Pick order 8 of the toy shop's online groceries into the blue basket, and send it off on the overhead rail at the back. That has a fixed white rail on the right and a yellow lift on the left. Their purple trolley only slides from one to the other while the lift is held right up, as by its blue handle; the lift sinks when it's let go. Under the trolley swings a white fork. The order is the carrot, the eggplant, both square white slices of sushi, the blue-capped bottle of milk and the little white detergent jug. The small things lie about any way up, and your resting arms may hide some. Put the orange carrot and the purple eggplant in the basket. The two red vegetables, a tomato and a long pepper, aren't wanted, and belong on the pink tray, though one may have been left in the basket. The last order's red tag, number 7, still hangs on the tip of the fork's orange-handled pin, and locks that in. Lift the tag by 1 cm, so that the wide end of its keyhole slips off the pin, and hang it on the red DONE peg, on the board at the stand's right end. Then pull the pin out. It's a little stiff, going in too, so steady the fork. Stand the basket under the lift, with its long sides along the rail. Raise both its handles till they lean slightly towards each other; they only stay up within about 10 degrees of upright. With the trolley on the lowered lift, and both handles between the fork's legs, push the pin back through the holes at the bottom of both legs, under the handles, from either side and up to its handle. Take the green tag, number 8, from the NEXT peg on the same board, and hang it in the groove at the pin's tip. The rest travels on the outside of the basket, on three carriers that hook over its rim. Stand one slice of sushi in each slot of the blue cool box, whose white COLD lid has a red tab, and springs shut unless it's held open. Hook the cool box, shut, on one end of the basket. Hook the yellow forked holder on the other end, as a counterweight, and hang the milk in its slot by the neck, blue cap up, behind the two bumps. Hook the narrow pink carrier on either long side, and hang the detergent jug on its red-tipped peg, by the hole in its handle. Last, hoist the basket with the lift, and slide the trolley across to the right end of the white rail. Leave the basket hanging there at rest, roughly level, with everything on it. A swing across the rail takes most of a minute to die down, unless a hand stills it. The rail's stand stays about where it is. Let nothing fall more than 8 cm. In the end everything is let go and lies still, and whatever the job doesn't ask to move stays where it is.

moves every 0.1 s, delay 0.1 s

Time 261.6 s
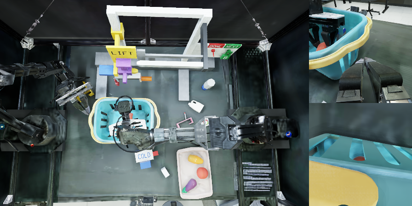C581 R481714260499597526402503483036 L438698271550521416414500449000

R497438500500500503490
R500438499500500503490
R503437496
R515436486500499503490
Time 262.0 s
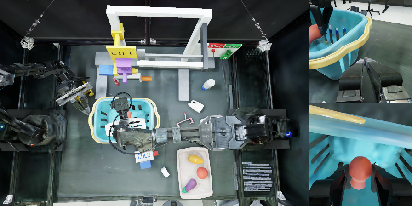C581 R481697261498597526401503483036 L438698271550521416414500449000

R526438475500498503490
R532452466500497503490
R534468463500496501490
R534479467500497500490
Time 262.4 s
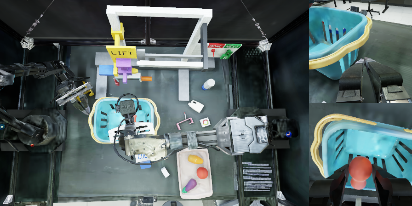C581 R490681253496596526402501481036 L438698271550521416414500449000

R525485477
R526489477500498501490
R530494475
R534494470500497501490
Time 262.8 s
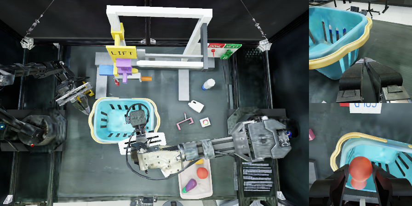C581 R499678246495597526402501479036 L438698271550521416414500449000

R527495475500497501490
R527499476
R529502476500498500490
R534505471500497500490
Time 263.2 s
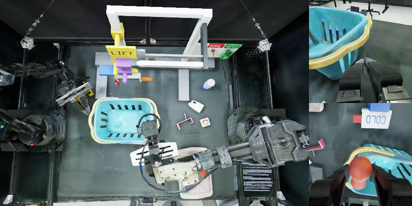C581 R508678238494597525403500477036 L438698271550521416414500449000

R527504475500497500490
R526506476500497500490
R529510477
R533513473500497500490
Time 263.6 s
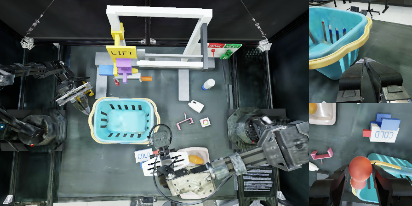C581 R517680230493597525403500474036 L438698271550521416414500449000

R527511478
R526513478
R528516478501498499490
R531520475501497499490
